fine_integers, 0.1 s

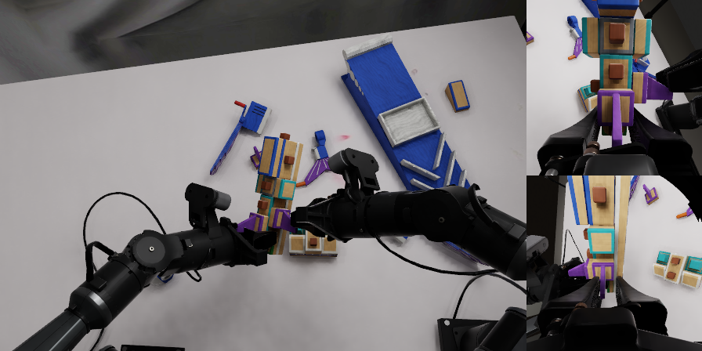R 203 -17 221, 26 72 -64, 10 -68 -73, 20. L 197 53 176, 28 -72 -63, -49 -67 55, 31. Camera -4 -1 843, 42 6 -91, -8 -99 -10
20255,-1713,22061,-22884,203,-3536,1996,19696,5277,17580,22799,-4725,6002,3118

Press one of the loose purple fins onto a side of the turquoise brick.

19191,-2707,23269,-22842,-16,-3388,1998,20376,6370,17490,23112,-4322,6144,0
